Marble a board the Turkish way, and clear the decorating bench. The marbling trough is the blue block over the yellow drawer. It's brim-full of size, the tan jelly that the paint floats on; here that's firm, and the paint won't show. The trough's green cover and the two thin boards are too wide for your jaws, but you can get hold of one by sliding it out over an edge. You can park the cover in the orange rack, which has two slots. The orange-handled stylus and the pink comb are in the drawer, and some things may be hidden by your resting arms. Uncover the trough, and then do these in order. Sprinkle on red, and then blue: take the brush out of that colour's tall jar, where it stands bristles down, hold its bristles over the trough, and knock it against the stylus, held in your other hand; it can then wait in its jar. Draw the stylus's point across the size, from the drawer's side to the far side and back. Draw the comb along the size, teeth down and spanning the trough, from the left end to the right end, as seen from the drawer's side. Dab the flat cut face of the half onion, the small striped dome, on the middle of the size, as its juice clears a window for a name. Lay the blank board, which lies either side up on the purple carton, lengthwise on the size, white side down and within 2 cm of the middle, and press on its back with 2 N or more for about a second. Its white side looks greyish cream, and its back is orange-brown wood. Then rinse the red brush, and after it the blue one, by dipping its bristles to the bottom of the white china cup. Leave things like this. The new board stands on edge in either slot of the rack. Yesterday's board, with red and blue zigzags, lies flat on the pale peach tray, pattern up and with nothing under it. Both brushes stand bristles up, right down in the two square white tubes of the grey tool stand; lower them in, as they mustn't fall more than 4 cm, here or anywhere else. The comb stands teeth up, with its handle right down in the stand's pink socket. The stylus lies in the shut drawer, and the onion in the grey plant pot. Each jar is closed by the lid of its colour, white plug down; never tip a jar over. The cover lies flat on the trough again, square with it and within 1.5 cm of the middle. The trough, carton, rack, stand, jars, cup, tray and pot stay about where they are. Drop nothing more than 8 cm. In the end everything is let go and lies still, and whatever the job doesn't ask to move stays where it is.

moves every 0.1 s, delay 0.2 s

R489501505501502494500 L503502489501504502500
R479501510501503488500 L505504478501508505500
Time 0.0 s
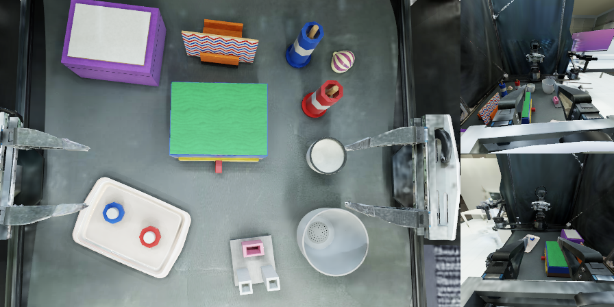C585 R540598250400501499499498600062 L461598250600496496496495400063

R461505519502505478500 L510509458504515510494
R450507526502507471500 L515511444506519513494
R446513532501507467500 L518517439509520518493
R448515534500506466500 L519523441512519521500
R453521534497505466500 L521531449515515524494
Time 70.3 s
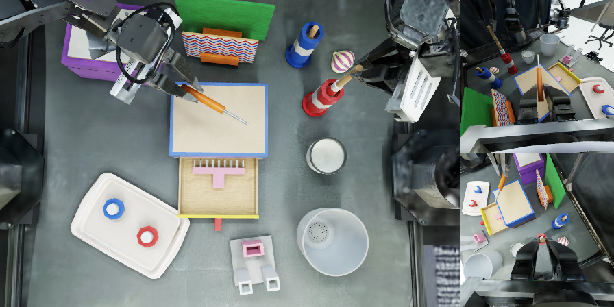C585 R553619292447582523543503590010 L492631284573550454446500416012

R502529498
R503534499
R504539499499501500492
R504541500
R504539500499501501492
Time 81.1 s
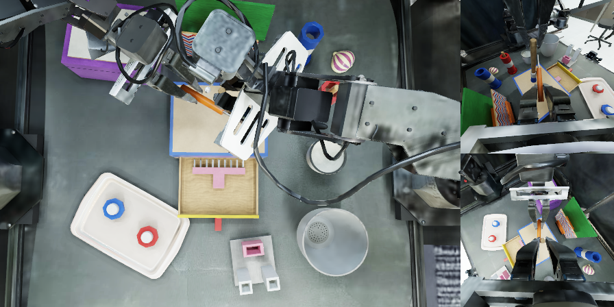C585 R500611282449580531552500586009 L492631283573550453446500416012

R509505511
R515505520
R511504514
R505504506
R495506486
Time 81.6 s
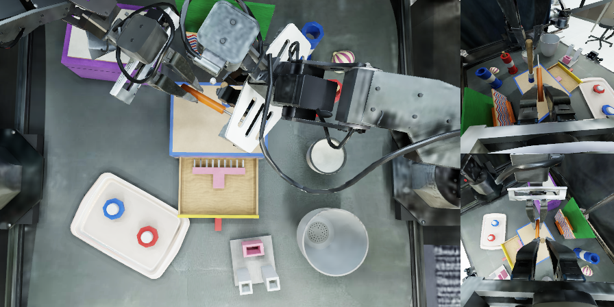C585 R502611286448580530551501586009 L492631284573550454447500416013

R487506473
R487506475
R491506484
R500505498
R505505505
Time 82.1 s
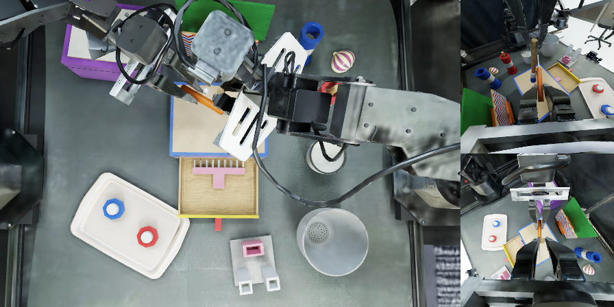C585 R500611281449580531552500586009 L492631283573550453446500416013

R513505516
R520503527
R530496536
R537490536
R544486537
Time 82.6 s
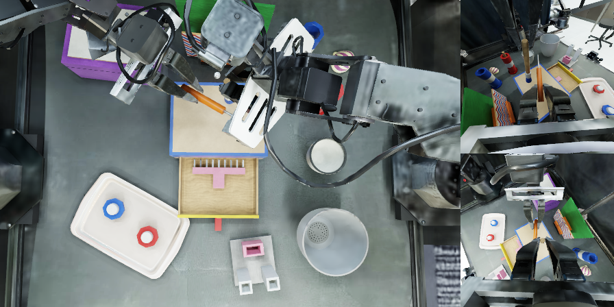C585 R505610288448580529550501587009 L492631284573550454446500416013

R549487538
R553492541
R554497541498501499492
R554506540497502499492
R553514540497502499492
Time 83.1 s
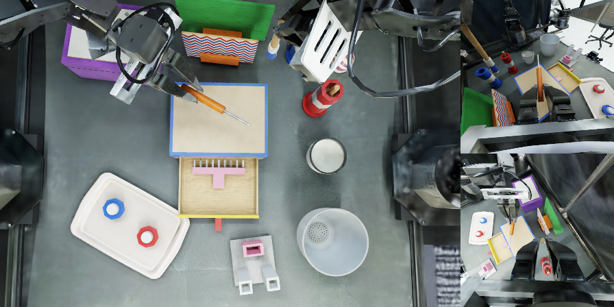C585 R523602304448579531550499587009 L492631284573550454446500416013

R546522534496502499492
R539526528497501499492
R522525515497500499492
R511523506497500499492
R503516499
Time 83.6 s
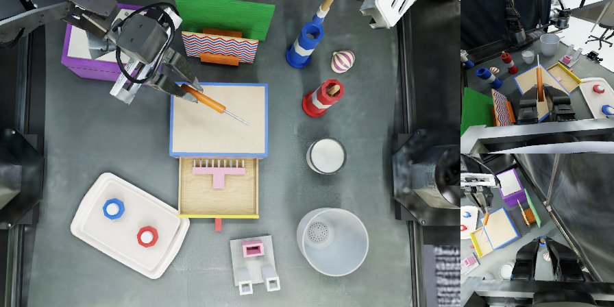C585 R544607321449580531551499586009 L492631284573550454446500416013

R502513499
R501510499
R501509499
R502509499
R501510499
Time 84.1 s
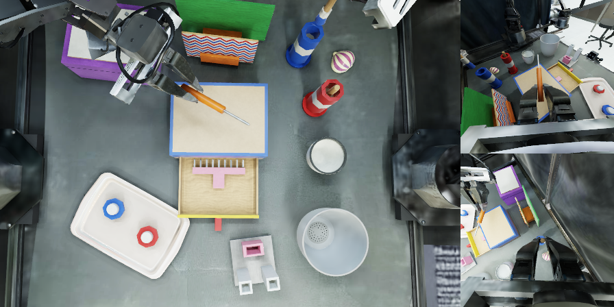C585 R544609321448580531550500586009 L492631284573550454446500416013

R501508500
R500506500
R500504500
hold
hold
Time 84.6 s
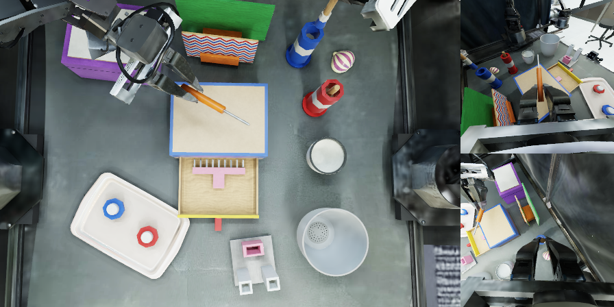C585 R545611321449581529550501586009 L492631284573550454446500416013

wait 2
R500500500498500502492
R500500500496501504492
R500500501495501505492
R500501500495500505492
R500504499497500503492
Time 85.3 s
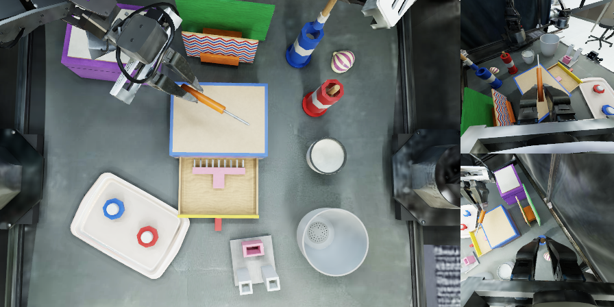C585 R544611321447580527551504586009 L492631284573550454446500416013

R500506499
R500507499
R500508499
R499504499
R499501500
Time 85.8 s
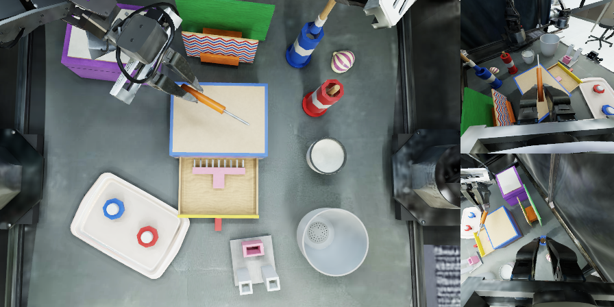C585 R545613321444579525551509586009 L492631284573550454446500416013

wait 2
R499501500
R499502500
R499504500498500500492
R499506501
R499506501498500499492
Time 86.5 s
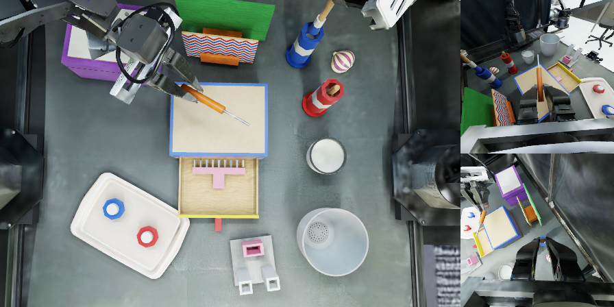C585 R545614321444579525551509586009 L492631284573550454446500416013

R499505501
R500505500
R500504500499500499492
R499502499
hold
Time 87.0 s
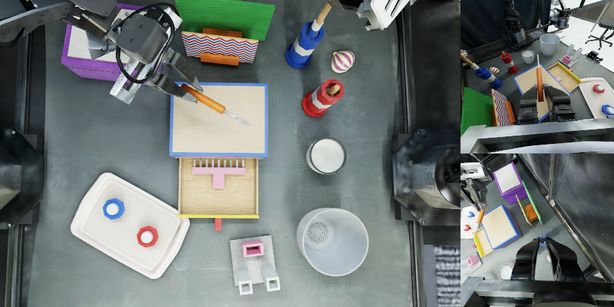C585 R544617321445580523551510585009 L492631284573550454446500416013

hold
hold
R499498500
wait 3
R499498501
R499498501
hold
hold
R500503500
R500506500
R500513499
R500521497
R501530497500499500492
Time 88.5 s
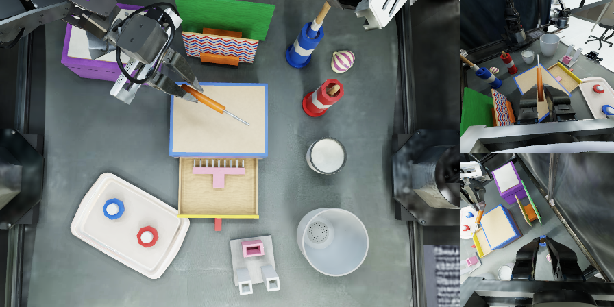C585 R544618322445580524551510585009 L492631284573550454446500416013

R502534497
R502537497501500501492
R502538497
R502537496
R502535496
